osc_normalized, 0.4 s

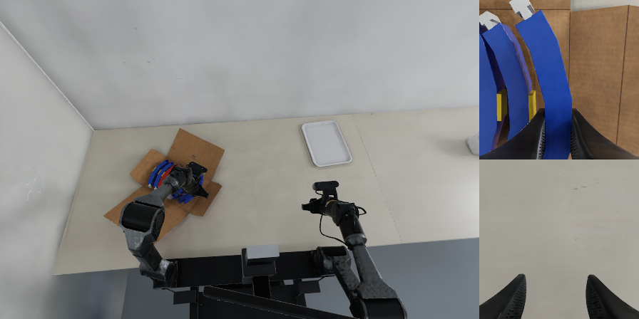R 193 -298 157, 44 0 -90, -1 -100 -1, 49. L 316 193 62, 12 -7 -99, -56 -83 -1, 18. Camera -99 27 1070, 49 -3 -87, -7 -100 0

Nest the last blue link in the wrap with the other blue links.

[0.000, 0.000, 0.000, 0.000, 0.000, 0.000, 0.00, 0.025, 0.038, -0.111, 0.000, 0.000, 0.000, 1.00]
